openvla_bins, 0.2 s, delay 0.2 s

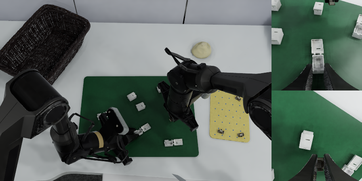R 115 76 897, 1 50 86, 52 74 -43, 10. L -7 130 905, 71 -5 70, 48 76 -44, 15. Camera 866, -1 -50 -86

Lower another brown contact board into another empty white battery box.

109 131 126 130 128 130 11 128 128 128 128 127 129 30
